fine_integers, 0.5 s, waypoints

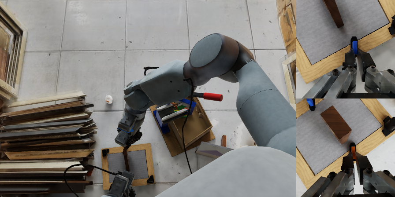R 361 -19 37, -24 37 -90, 83 55 0, 6. L 236 35 33, 24 -32 -92, -78 -63 1, 6. Camera 105 27 1190, 32 -18 -93, -50 -87 0
36140,-1940,3726,-12921,-24032,-3012,617,23592,3540,3297,26210,-12530,5319,623

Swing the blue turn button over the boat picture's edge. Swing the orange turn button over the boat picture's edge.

36288,-1958,3666,-8559,-26283,-1704,532,23543,3320,3403,28689,-8267,5538,348
